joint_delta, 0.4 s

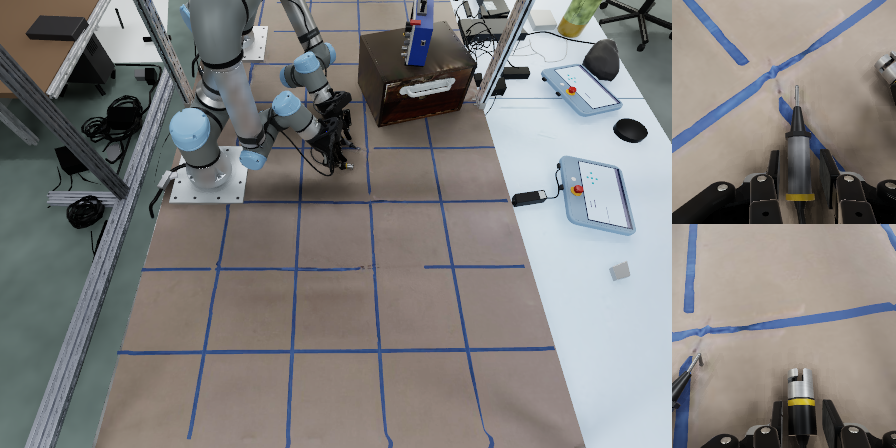R joints 75 -66 152 -213 -86 -5, 461 -339 23, 57 -9 -82, -16 -99 1, 31. L joints -133 -132 -100 -3 93 -3, 473 -226 22, 44 -36 -82, -63 -78 0, 32. Camera 436 -1136 1006, 0 49 -87, 100 -1 0

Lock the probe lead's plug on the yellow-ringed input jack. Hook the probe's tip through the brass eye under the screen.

R500506498495499501500 L500498501502500500499
